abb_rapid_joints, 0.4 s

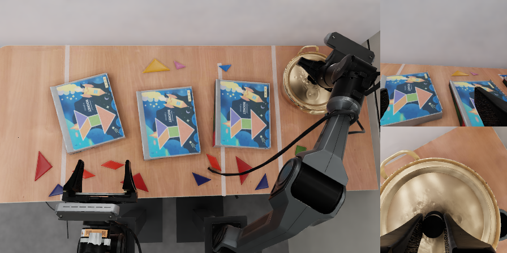R joints -31 118 -99 0 56 -1, 429 -390 108, 31 -17 -94, -48 -88 0, 23. L joints -2 0 -2 -4 18 -1, 184 150 157, 98 -2 -20, 0 -100 10, 100. Camera 146 5 853, 19 -7 -98, 1 -100 7
T_ROB_R: MoveAbsJ [-31.0,118.1,-98.5,0.4,55.7,-1.0], vmax, fine, tool0;
T_ROB_R: g_MoveTo 22.9;
T_ROB_L: MoveAbsJ [-1.9,-0.3,-1.7,-4.2,17.9,-1.3], vmax, fine, tool0;
T_ROB_L: g_MoveTo 99.8;

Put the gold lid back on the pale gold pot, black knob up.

T_ROB_R: MoveAbsJ [-30.9,119.0,-97.0,0.5,53.7,-0.9], vmax, fine, tool0;
T_ROB_R: g_MoveTo 9.7;
